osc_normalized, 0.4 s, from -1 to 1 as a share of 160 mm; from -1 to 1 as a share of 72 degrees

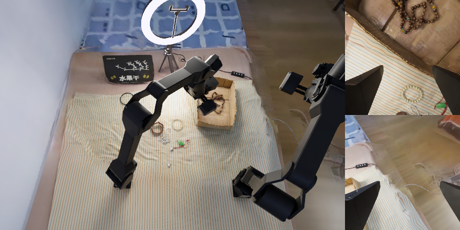R 271 -387 301, 63 -36 -69, -47 -88 3, 86. L 333 -44 99, 12 -11 -99, -83 -56 -4, 71. Camera -138 40 831, 47 2 -88, 7 -100 2

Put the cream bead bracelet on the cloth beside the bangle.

[0.000, 0.000, 0.000, 0.000, 0.000, 0.000, -1.00, -0.370, 0.402, -0.056, 0.061, 0.079, 0.064, -0.67]
